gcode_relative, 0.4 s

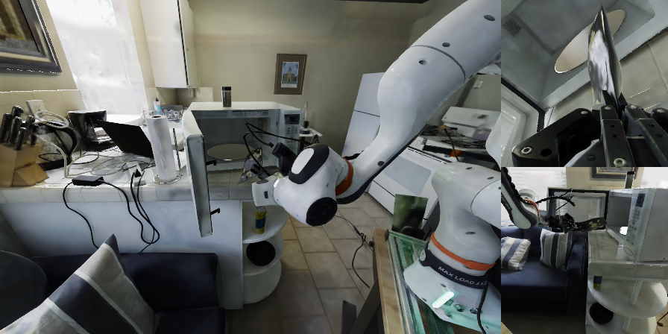R 595 53 690, 75 -63 -21, -59 -50 -64, 6. Camera 323 587 982, 45 -79 -41, -86 -50 2

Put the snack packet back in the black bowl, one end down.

G91 G1 X-35.1 Y27.5 Z-17.9 A-6.0 B5.8 C1.6 S0.0
